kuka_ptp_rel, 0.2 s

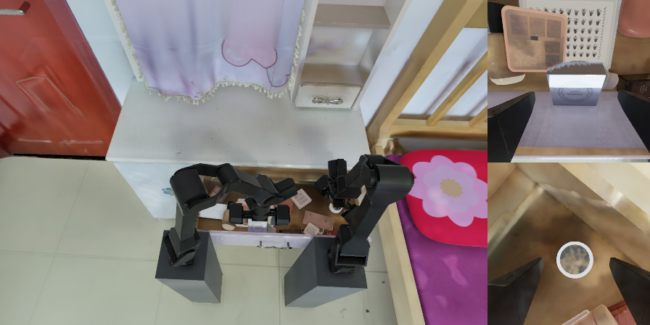R joints 0 104 21 6 17 49, 225 -280 -97, 22 -29 -93, -78 -63 1, 69. L joints -60 103 44 -32 0 -61, 127 9 -54, -1 1 -100, 1 -100 -1, 86. Camera -193 48 876, 51 2 -86, 4 -100 1

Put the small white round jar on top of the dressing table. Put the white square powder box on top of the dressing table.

R: PTP_REL {A1 -0.17, A2 -0.13, A3 -0.69, A4 0.58, A5 -0.03, A6 -0.18}
R: GRIP(69.3)
L: GRIP(86.0)
